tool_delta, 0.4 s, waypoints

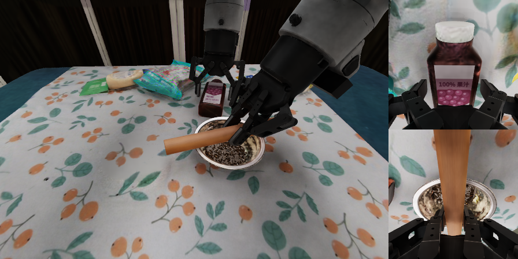R 73 205 214, -51 85 -15, 28 0 -96, 25. L 54 243 399, -7 95 -30, 98 1 -21, 80. Camera 270, 0 68 73, 100 1 0

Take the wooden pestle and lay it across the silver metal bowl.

R501500501500500500533 L502500500500500500458
